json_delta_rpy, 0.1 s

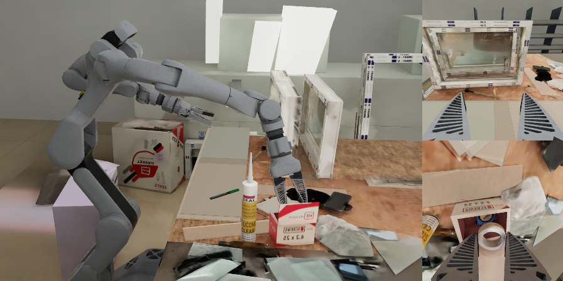R 692 -428 122, 30 -28 -91, 95 19 25, 59. L 340 257 207, 94 0 -35, 0 -100 -1, 119. Camera 544 -1768 840, -9 93 -34, 100 10 0

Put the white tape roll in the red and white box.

{"right": {"position": {"x": -1.8, "y": 4.1, "z": -5.1}, "rotation": {"roll": 0.1, "pitch": 0.0, "yaw": 1.0}, "grip": 0.39}}
